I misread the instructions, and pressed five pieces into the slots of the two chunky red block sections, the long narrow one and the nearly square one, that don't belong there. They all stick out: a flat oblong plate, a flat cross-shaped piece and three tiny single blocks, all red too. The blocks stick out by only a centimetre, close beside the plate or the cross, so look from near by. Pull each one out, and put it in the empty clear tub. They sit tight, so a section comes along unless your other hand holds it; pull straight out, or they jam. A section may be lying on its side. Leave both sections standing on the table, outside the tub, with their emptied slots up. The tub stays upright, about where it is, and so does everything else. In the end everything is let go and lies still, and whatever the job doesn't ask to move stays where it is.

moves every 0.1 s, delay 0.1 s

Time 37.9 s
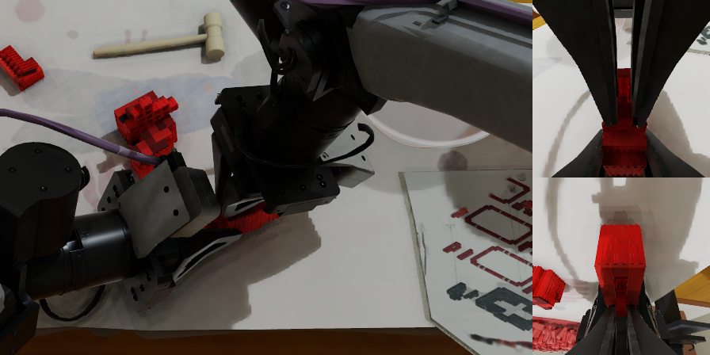C565 R499664316458589484539502408007 L501673317586537536539501408024

R494449511513499507494 L500502499
R493445511514499507494 L499507498498499502490
R492451511513499507494 L497512497496498503490
R491457509511499507494 L495518495493498505490
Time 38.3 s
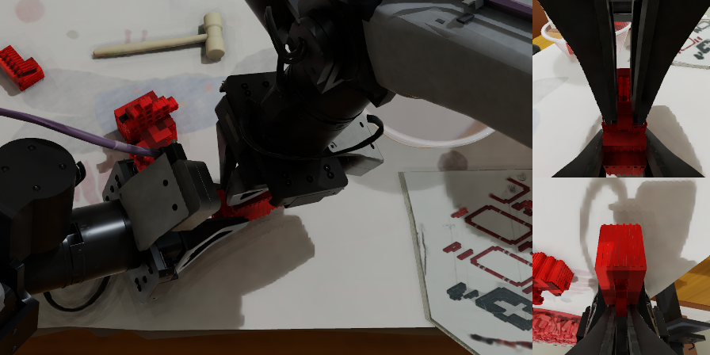C565 R500659317459591489539506408007 L502668318588530538538506408024

R490462508509498508494 L494523494491498506490
R490464508509498508494 L494525493490498507490
R489465509509498508494 L494525493490498507490
R489465509509498508494 L494525493490498507490
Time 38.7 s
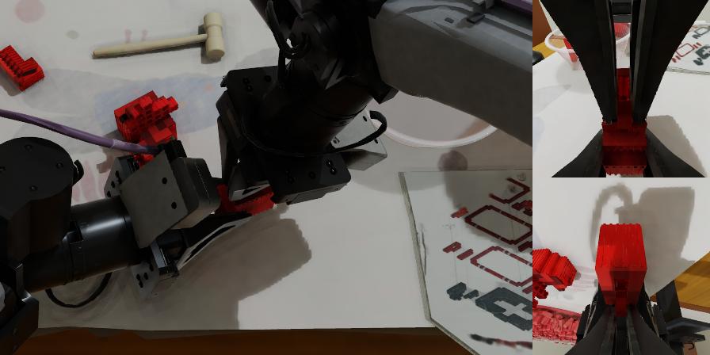C565 R500658317459591490539507408007 L503667319588528538537507408024

R489465509509498508494 L493525493490498507490
R489465509509498508494 L493525493490498507490
R489465509509498508494 L493525494490498507490
R489465509509498508494 L493525493490498507490
R490467508509498508494 L494525493490498507490
R490472506507498508494 L493529491488498508490
R489478505505499508494 L491535490486498509490
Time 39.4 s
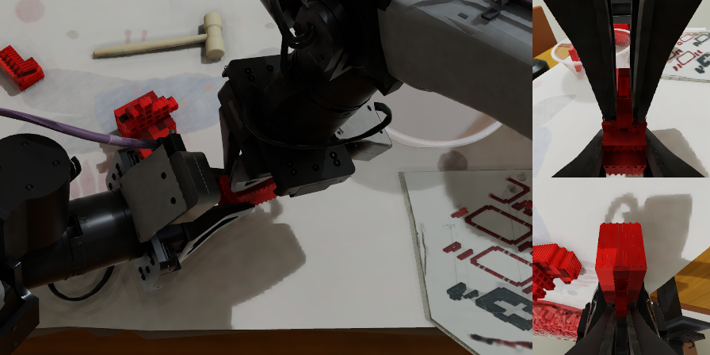C565 R501654318460591493539510409007 L503663320589524539538510408024

R488483504504499508494 L490540489484498510490
R488485504504499508494 L490541488484498510490
R488485504503499508494 L491541488484498510490
R488485504503499507494 L491542488483498510490
